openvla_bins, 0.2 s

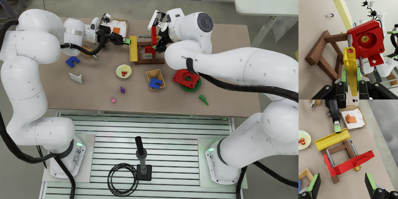R 40 -288 1053, -44 -8 89, 36 -93 10, 88. L -113 -311 1195, 98 22 0, 2 -8 -100, 22. Camera 1076, 1 -38 -92

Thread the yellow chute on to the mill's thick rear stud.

128 128 128 128 128 128 255 132 128 128 128 126 129 1
